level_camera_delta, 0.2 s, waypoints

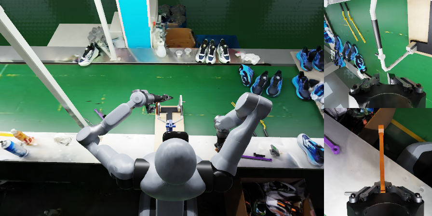R 391 1259 434, 8 96 -29, -82 -10 -56, 10. L 55 1043 751, 70 57 43, -68 71 17, 19. Camera 1330, -1 84 54, 100 1 0

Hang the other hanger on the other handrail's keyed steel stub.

R486498508501534510490 L500500500500499500501
